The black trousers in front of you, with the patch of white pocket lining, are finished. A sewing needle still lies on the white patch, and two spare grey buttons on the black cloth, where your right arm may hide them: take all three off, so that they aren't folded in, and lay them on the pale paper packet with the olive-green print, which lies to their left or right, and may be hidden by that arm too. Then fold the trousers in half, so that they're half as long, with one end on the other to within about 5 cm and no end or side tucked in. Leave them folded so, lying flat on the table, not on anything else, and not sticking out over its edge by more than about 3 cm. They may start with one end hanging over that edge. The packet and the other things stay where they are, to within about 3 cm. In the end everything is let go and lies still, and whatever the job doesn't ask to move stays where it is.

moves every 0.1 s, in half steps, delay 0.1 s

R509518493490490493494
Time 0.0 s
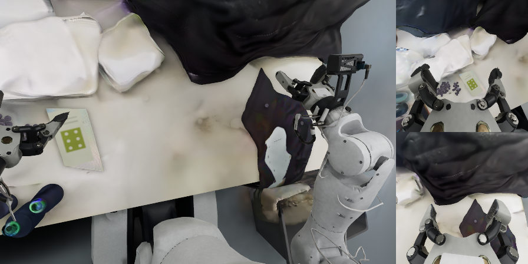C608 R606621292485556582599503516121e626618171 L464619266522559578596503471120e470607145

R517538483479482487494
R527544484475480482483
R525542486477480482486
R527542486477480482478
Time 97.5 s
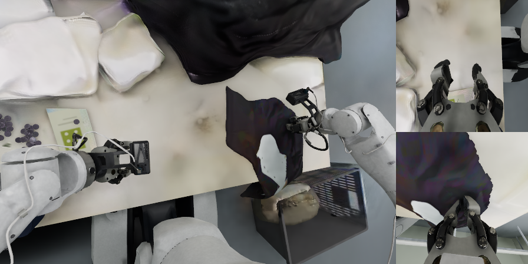C608 R650680256495600495594506534007e671580192 L511659234568573504508499400047e421569185

R498508498
R494502502500496500500
R490496503
R481494509500490500500
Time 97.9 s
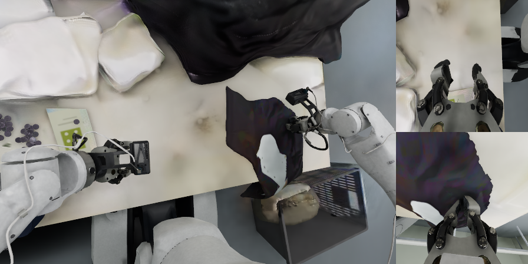C608 R650679256496600494594506535007e671581193 L511659234568573504508499400047e421569185

R473498514500486502500
R467502518500486502500
R469506518502488502500
R465506520502486502500
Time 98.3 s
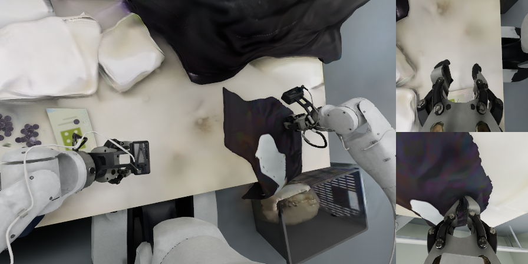C608 R647679258498600493590505543007e669582195 L511659234568573504508499400047e421569185

R458504521502486504500
R457502517502486504500
R463504512500486502500
R465504512500486502500
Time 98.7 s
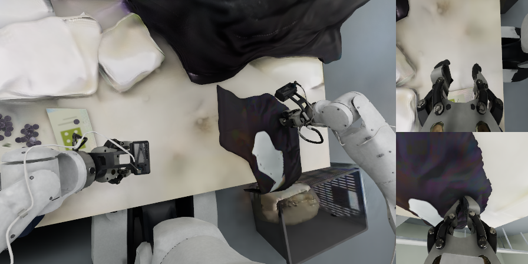C608 R641679261498600494586505551006e667584198 L511659234568573504508499400047e421569185

R463504514500488502500
R465504512500488502500
R465504510500486502500e490498523
R465506508500486502500e490496523
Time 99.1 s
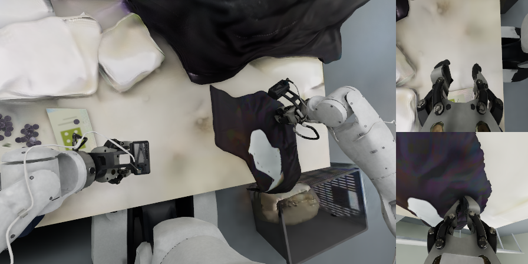C608 R635679264498600494581505558006e664586202 L511659234568573504508499400047e421569185

R465506510500488502500
R463506510500488502500
R465506508500488502500
R474506502498492502500
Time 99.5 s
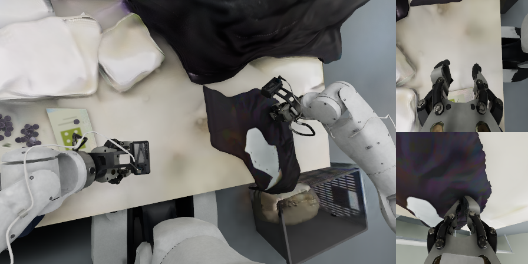C608 R630679267498600494577505564006e662586205 L511659234568573504508499400047e421569185

R478506501498492502500
R478506499498492500500
R476506500500494500500
R476506500500494502500e497492516
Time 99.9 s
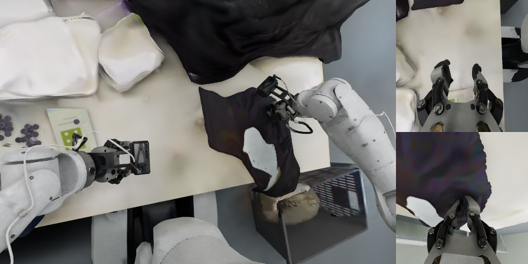C608 R628679268499600494574505567006e661586207 L511659234568573504508499400047e421569185

R478504499500494502500e497490516
R482500499498492502500
R486502497
R490502497
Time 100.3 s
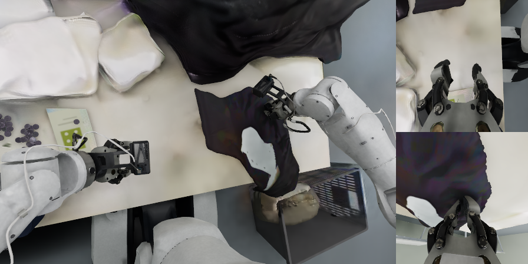C608 R625679268498600493571506570006e660585209 L511659234568573504508499400047e421569185

R496506498
R496508498
R496508498
R500500500
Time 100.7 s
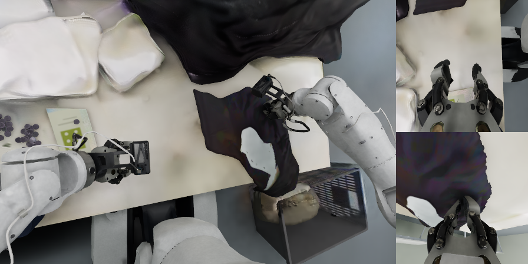C608 R624679268498600493571506570006e660585209 L511659234568573504508499400047e421569185

hold
R500500500
R500498498
R502496498
R502496498
hold
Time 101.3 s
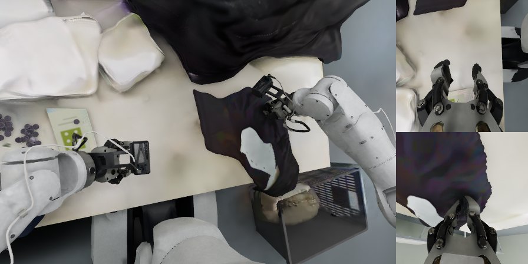C608 R624679268497600493571507570006e660585209 L511659234568573504508499400047e421569185

hold
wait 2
L527504512500500504500
L555508524499500508500
L572504531500498506500
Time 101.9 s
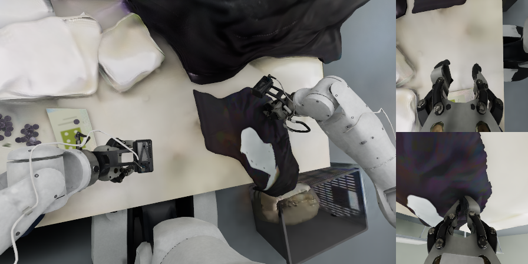C608 R624679268498600493571507570006e660585209 L516661236565576504508498400047e423573187

L570506533499498508487
L568508531499500508487
L570508531499500508491
Re503486508 L568510531499498508489
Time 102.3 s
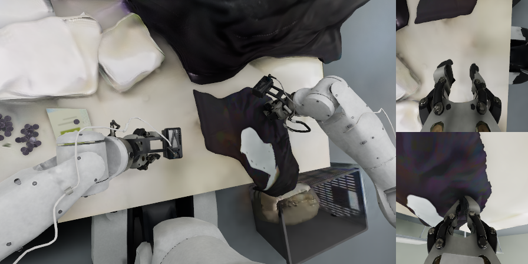C608 R625679268498600493571507570006e660585210 L529663242560580504509498400035e432584195

Re503484510 L570510529499498508490
L568510527499498510494e562552530
L568508529499500510490e568550531
L570508531499498508490
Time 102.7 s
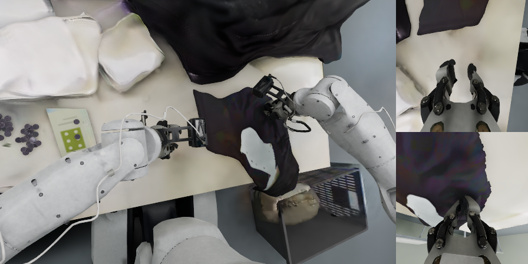C608 R625679268498600493571507570006e661583210 L542665247554584504510499401023e444593202

L566510530499498508494
L568512529499498508491
L568514529499498510492
L566514526499500510495
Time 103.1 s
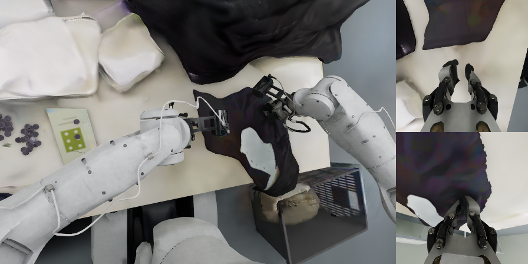C608 R624679268498600493571507570006e661583211 L555667253549587505513499401010e458599209

Re503488508 L566514528501500510500
Re503488508 L566516528501498510500
L566516526499498510500
L557516522499500508500
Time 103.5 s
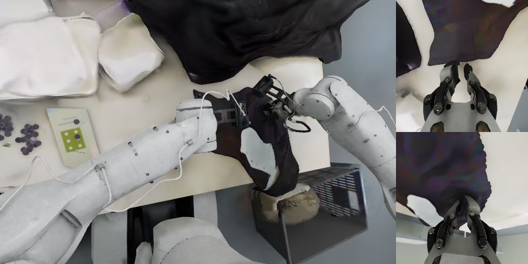C608 R625679268498600493571507570006e661582211 L569671258543590505514500401009e473601215

L547514519e561504510
L537514515e550504503
L531512510
L518508505
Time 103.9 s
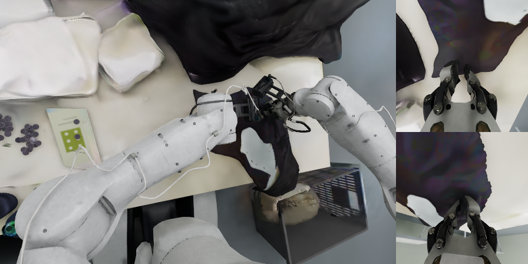C608 R625679268498600493571507570006e661582211 L577673261541591506513500401009e484601217

L512508505
L512512503
Re501490508 L514512501
Re501488508 L512508503
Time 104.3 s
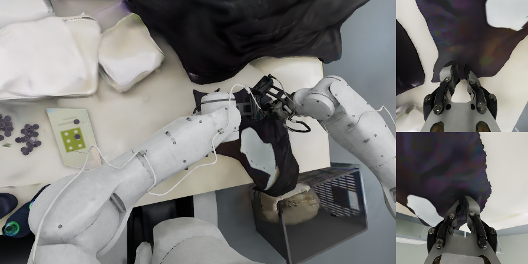C608 R624679268497600493571507570006e661581212 L579675262541591506514500401009e487601218

L508504503
R500502500 L502506500
L500510500
R498504500 L500514498
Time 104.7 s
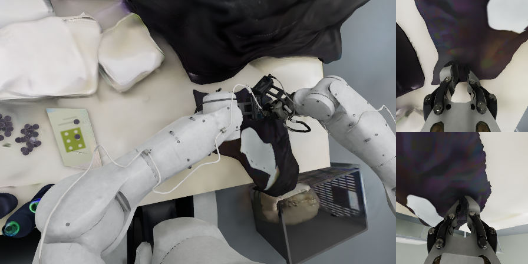C608 R625679268498600493571507570006e661580212 L580676263541591506514500401009e489601218

R498504500 L500512498
L500506498
L502502496
hold
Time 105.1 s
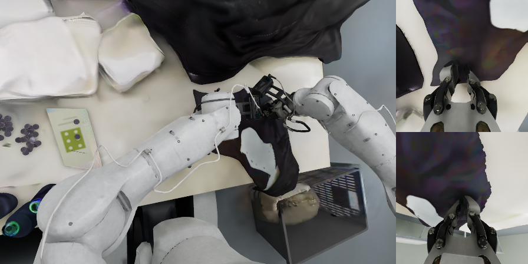C608 R625679268498600493571507570006e661580213 L580678263541591506514500401009e489601218

hold
hold
hold
L500506500
R500504500502500498500 L498512500
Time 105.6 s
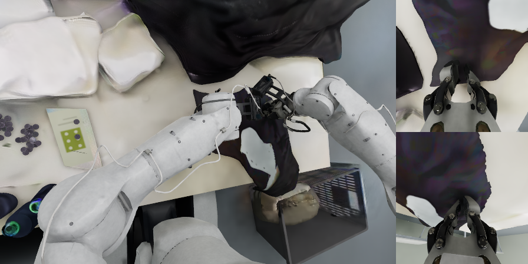C608 R625679268498600493571507570006e661580213 L580678262541591506513500401009e489601218

R500504500 L500512500
R498504498 L500510498
R494504500 L494506494
R488504499500496500500 L487506487
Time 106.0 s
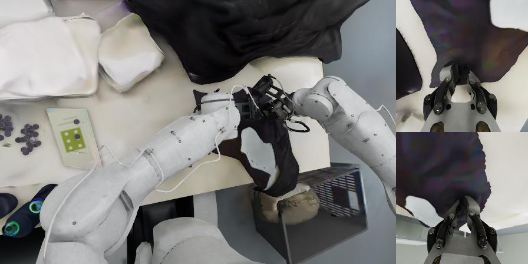C608 R625679268499600494571505570007e661581213 L580679263542591506513500401009e489601217

R474504502500490500500 L478504476
R464504504500486500500 L468504470
R456504501498484502500 L464504468498502500500
R454506499498484502500 L466504470
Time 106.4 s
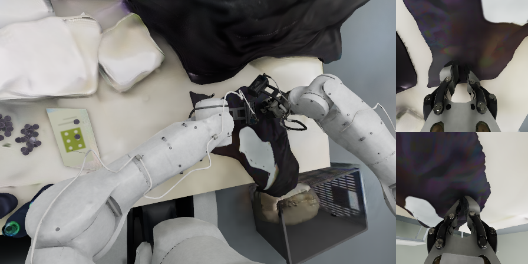C608 R620679270500600494566505575007e658581215 L575679258542591506513500401009e483603215

R452506499498484502500 L466504470
R452506499498484502500 L468504470500502500500
R452506497498484502500 L470504470
R452506495498484500500 L470502472500502498500
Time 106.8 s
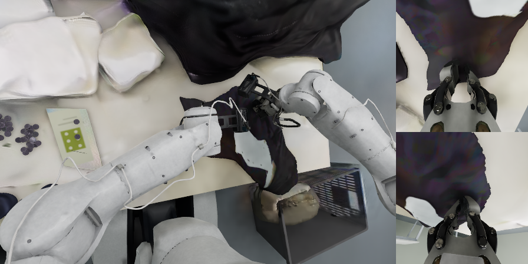C608 R612679271500600494558505581006e654583219 L569679253542590505511501401009e475604212

R450506495498482500500 L470502470
R450506495498482502500e476498522 L470502470498502500500
R452506493500484502500e478496523 L474502470
R456506493500486502500 L476502474500502500500
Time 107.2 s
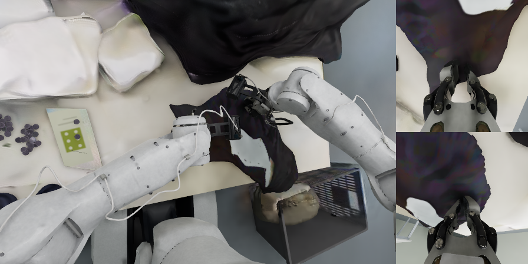C608 R604679272501600494549505587006e650583222 L564679248543590504510500401009e469604208

R464506492498488502500 L481502481
R471506490498490502500 L485502485
R475506490498492500500 L487502485500502498500
R477506490498492500500 L489502487
